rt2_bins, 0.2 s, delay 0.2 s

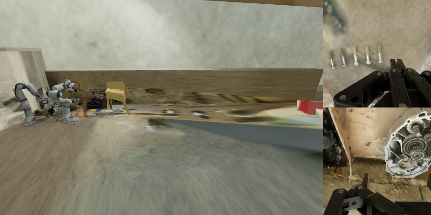R 352 -363 418, 51 -1 -86, 1 100 -1, 88. L 102 -4 78, -11 -1 -99, 9 100 -2, 5. Camera -2819 -1555 1229, 92 -17 -36, -19 -98 0

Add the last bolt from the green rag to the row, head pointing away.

0 128 128 128 128 128 128 0 128 129 118 128 128 128 254
